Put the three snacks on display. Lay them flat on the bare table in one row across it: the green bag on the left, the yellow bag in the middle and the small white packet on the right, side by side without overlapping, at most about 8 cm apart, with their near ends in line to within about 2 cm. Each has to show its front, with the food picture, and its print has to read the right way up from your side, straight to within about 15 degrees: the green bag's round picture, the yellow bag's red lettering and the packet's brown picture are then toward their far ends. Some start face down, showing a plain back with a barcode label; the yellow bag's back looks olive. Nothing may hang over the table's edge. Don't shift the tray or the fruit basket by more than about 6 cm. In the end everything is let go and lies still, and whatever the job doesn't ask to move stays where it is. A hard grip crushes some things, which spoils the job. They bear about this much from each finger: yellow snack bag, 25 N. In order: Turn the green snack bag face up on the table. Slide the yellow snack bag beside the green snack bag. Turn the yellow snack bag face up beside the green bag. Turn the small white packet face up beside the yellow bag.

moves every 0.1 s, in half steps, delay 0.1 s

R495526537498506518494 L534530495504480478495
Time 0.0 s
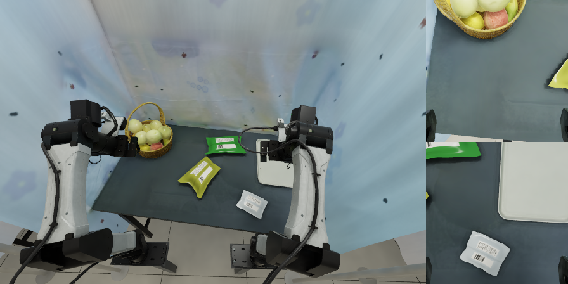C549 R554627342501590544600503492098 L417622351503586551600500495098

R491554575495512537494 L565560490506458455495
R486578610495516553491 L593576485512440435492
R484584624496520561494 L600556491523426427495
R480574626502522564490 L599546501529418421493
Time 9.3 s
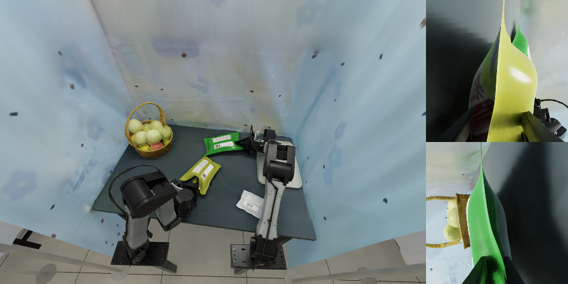C549 R531688410415528544524596485014 L477689356527528592510404526037

R508526499493506493490 L500494502502498498495
R508526499493506493490 L500494502502498498506
R506526501493506491490 L500494502
R506526501493506491490 L500494502
R508526499493506493490 L500494502
R508526501493506493490 L500494502
R506526499493506493490 L500494502
R508526499493506491490 L498494504
R508526499495506490490 L498494504
R506526499495506490490 L500494502
R508526499495506490490 L500494502
R508526499493506491490 L500494502
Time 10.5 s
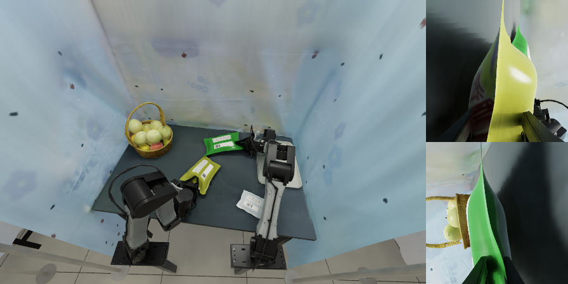C549 R531688410415528544524596485014 L476689356527528592510404526037

R508526499493506491490 L500494502
R506526499493506491490 L502494502
R510496501496506496490 L502494502
R514468503498508500490 L502494502
R518440502500510504490 L496470502
R522412504505510506490 L490448501504500498500
R518386504511508509490 L484432502504500498500
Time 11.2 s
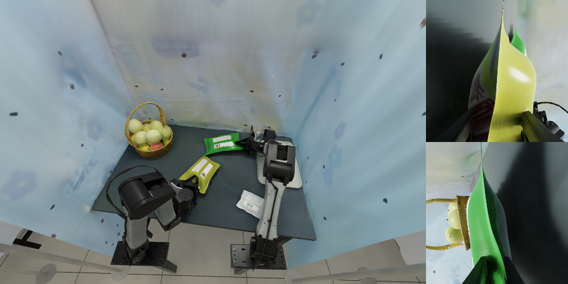C549 R531688409416529546522595479014 L476684357526525593507403524036

R517360506519506510490 L474438500
R497328494523508508490 L452454499495498509500
R480298484524510504490 L436466498487498513500
R457272470526510502490 L419492498478500522506
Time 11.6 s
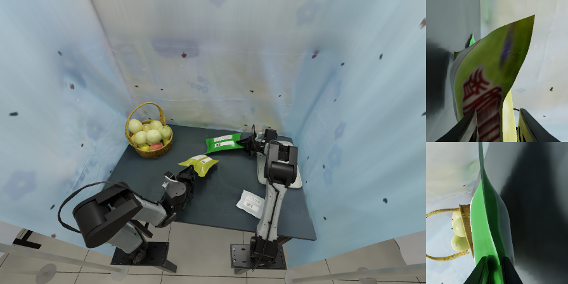C549 R532684408420532551520594472012 L471665359523513597496401514033

R440256465530510503490 L415518494469506529500
R426268465557492485490 L421536491461512532506
R500500500500500500490 L500500500500500500500
R500500500500500500490 L500500500500500500506
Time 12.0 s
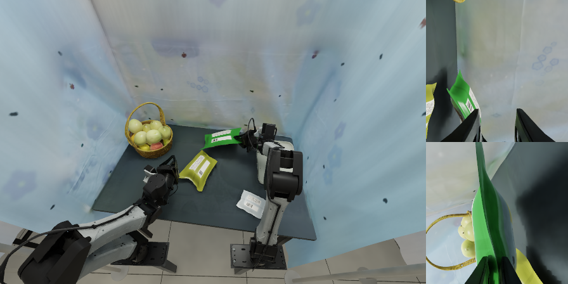C549 R526667403429538559525593472011 L452651361510508599491401509028

R508514499493500507490 L518514500
R493446495509494507490 L488516503492500505506
R486414501519490508490 L500520500492504505500
R486414501519490508490 L510532501489508507506
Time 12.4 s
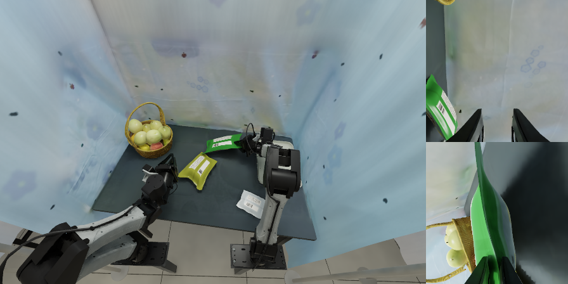C549 R528679403432545558526589462012 L453648361509503600489401504024

R486414501519490508490 L512536501487508507500
R486414501519490508490 L512536501487508507506
R488418501519490508490 L512534501487508507500
R488422503517490508490 L510534501489508507506
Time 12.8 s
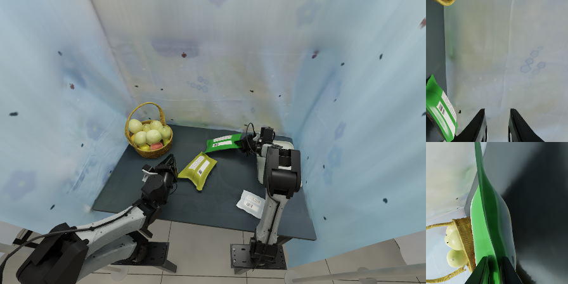C549 R528677403432545559526589462011 L453649361509504599489401505018

R488434503517490508490 L510528501491506507500
R488448503513490509490 L510522499492506505506
R488464503509492509490 L508514499496504502500
R492474503507492507490 L504506498498502502506
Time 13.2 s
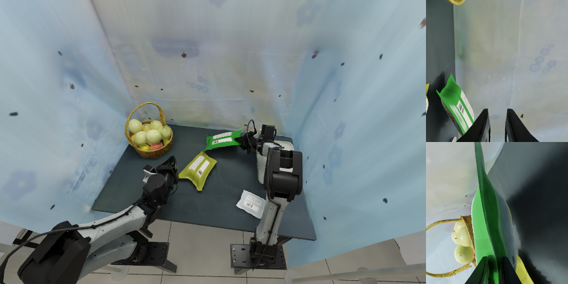C549 R527671403431541559526591466011 L453652361511508599492401509014

R494484503506494503490
R498488502506496501490 L500500498500500500506
R500496502
L500498498502500500506
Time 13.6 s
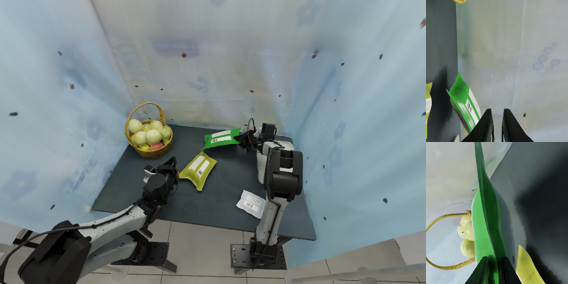C549 R526669403428538558524592469011 L454652361511509599492401510010

hold
L500498500502500500506
hold
L498498500502500500506
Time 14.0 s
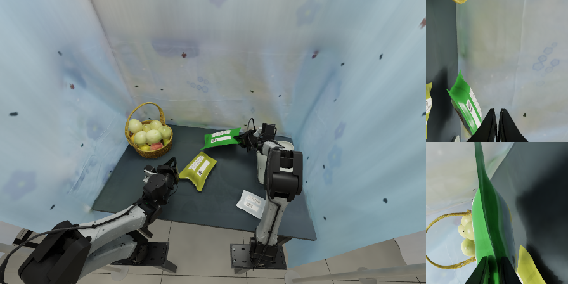C549 R526668403428538558524592470011 L454652361511509599492401510005

hold
R502504500 L500498500500500500506
R502504500
R502504500 L500498498500500500506
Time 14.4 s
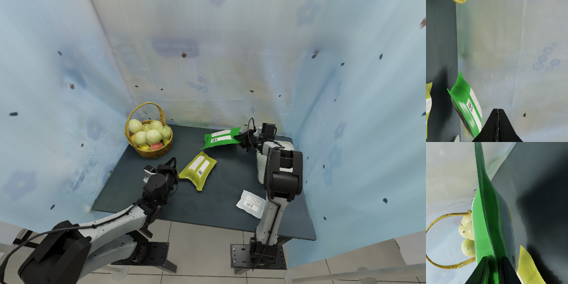C549 R526668403428537558524592470011 L454652361512509599492401510000

R500504500
R500504500
R504476498500502498490 L503508494492514523514
R510450497502502498490 L509518487482528548512
R514424495504502498490 L512528483474540569519
R516406495506502497490 L520534482469546579511
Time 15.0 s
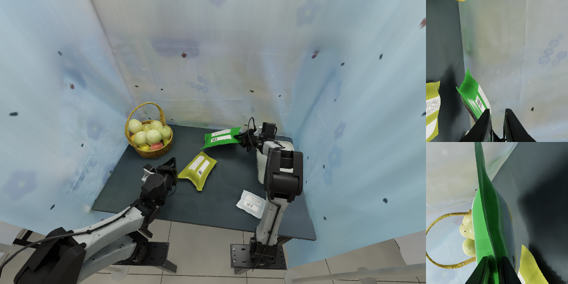C549 R526665403428537559524593471011 L454653360517514598503401514015

R519406486507500491490 L526540481464550586518
R518416478505498487490 L526548475462552588512
R515430462507488467490 L521552470462552590519
R516438452511480447490 L517554468462552590513
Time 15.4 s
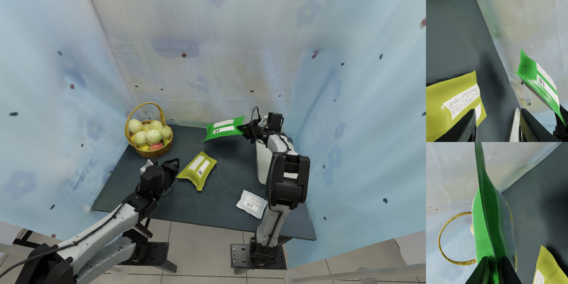C549 R529649403430535562529594481011 L457657358528536589543412522038

R517444442516474430490 L515556468468558587512
R520450434517472422490 L513560469474566585506
R523466425516470418490 L513560465479572578508
R525476421514470416490 L513554467485576574505
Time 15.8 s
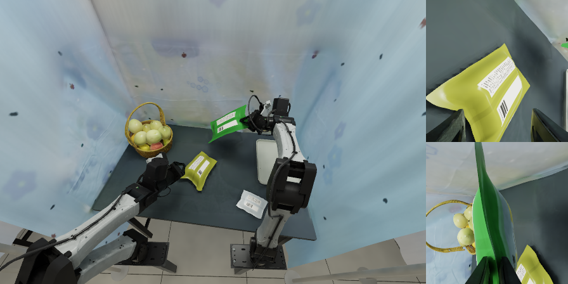C549 R531634399435546561558581501011 L460664355532559574579440514054

R525490419512462416490 L517548470489580571507
R523494422510454419490 L517544472490582569505
R521500422511448421490 L516542474492582567508
R521508422507446423490 L516540474492582567505
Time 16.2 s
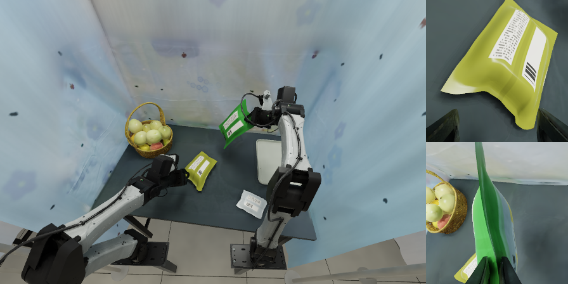C549 R534624391446559559583550525011 L463672351533575558594470485063

R521522422503446423490 L514546477492574559505
R523524424503444423490 L516550476493568553500
R519532442497460444490 L510564481493546537500
R514536456489476465490 L507572489496528522500
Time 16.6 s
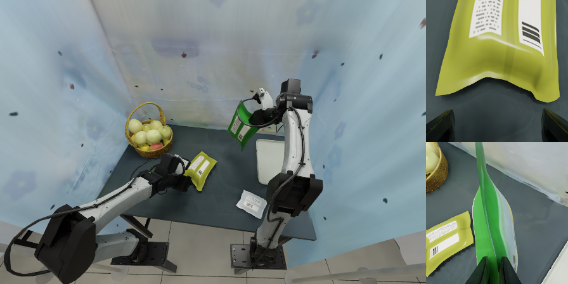C549 R538620383455570555585514551011 L465680348529585544588494454069

R507536469484488481490 L502552496499514512500
R504530476485494489490 L500534498501508508500
R502524482485498493490 L502510504503506506500
R502522484485500495490 L503504506
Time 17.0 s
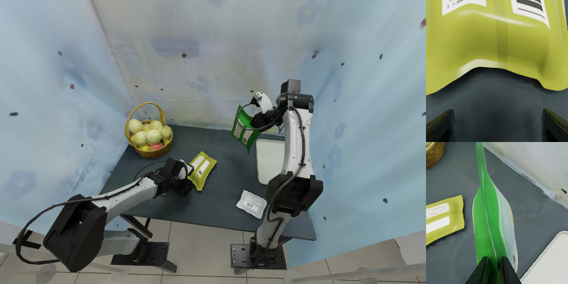C549 R539622380458574552582506557011 L465687347528587540584498446069

R501520486488500497490 L500508500
R499520492490500499490 L500508500
R498518496492500501490 L500506500
R498514500494500501490
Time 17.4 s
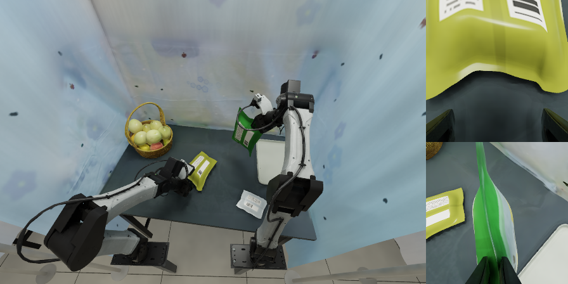C549 R539623378460577550582506557011 L465688347528587540583499445069

R498512502
R500510504
R500510504
R500508504
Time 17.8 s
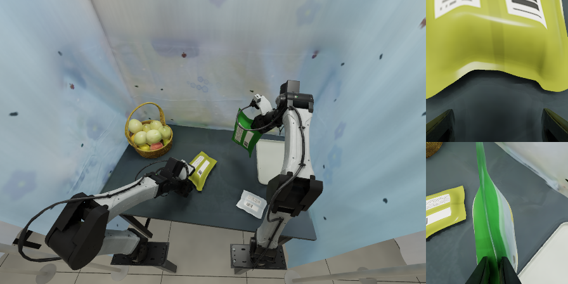C549 R539623378460578549582506557011 L465688347527588540583499445069

R500506504
R500504502
hold
hold
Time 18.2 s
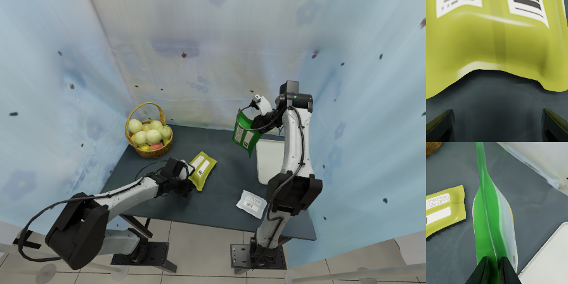C549 R539624378460578548582507557011 L465688347527588540583500445069

hold
L502514502
L502532502
L502548504
L500556502
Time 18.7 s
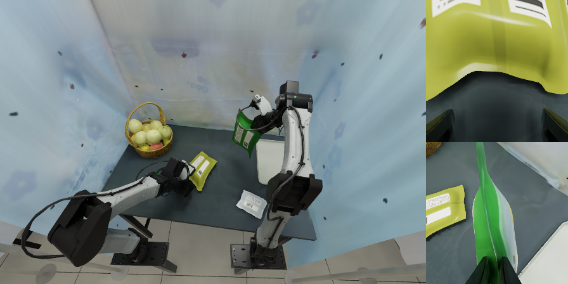C549 R539624378460578548582507557011 L466690347527588540583500445069

L500544498
L500526502
L509510513
L514510521
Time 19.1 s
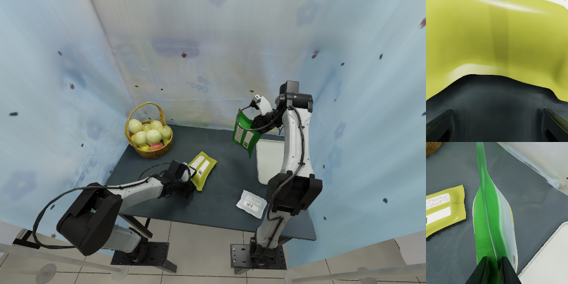C549 R539624378460578548582507557011 L466695348526588539583500445069

L521510534
L531500551504502496500
L536496559504508496500
L536498559504514496500
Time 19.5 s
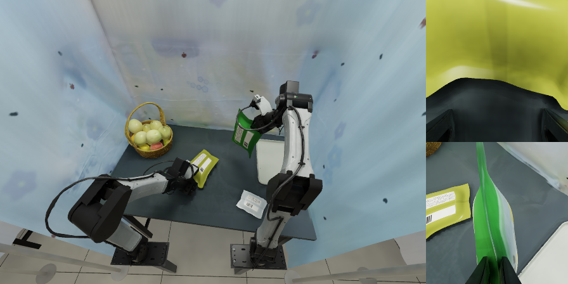C549 R539624378460578548582507557011 L469697353526588539583500444069

L532498559504522496500
L531500555502528496500
L529500555500534496500
L529500553500538496500
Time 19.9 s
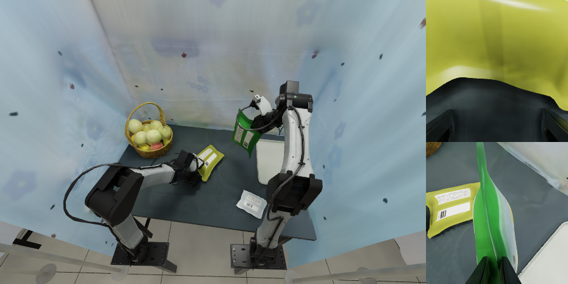C549 R539624378460578548582507557011 L475697363529588539577503436069

L529502548498546498500
L526504542498550500500
L528504540498554502500
L527504536498556502500
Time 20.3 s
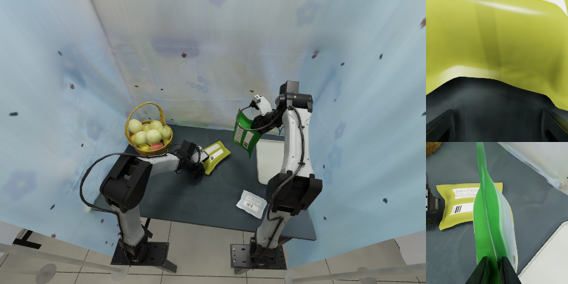C549 R539624378460578548582507557011 L479696375535587536563506423069

L527506534496558502500
L525508530496558500500
L525510528496558500500
L526512524494560501500
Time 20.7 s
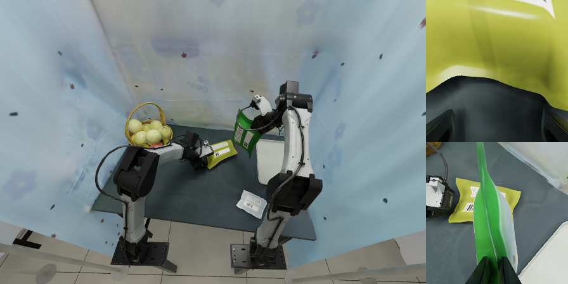C549 R539624378460578548582507557011 L485695385540587530541512410069

L528512521494560499500
L530512519494560499500
L525512514492556499500
L525514512490554497500
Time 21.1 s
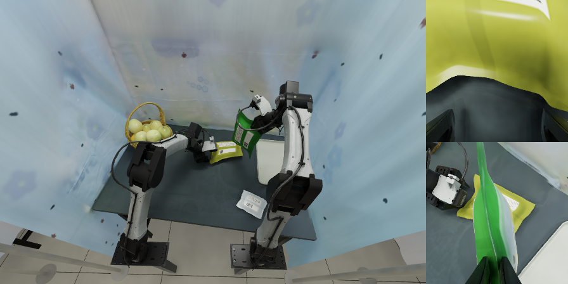C549 R539624378460578548582507557011 L490694395545586522515518403069

L513516493486540497500
L500518476484524496500
L470512461480514496500
L450502465482508496500
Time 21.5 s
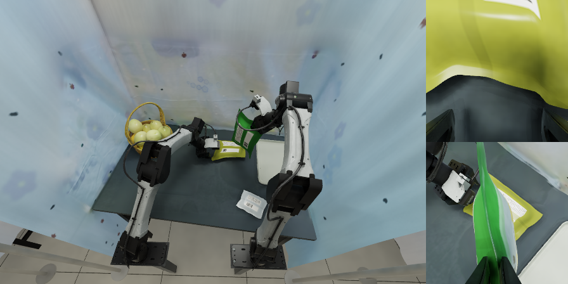C549 R539624378460578548582507557011 L494694399547587516497520402069

L445472467483504488500
L444446463484504481500
L456412456486506475500
L468380455491506471500
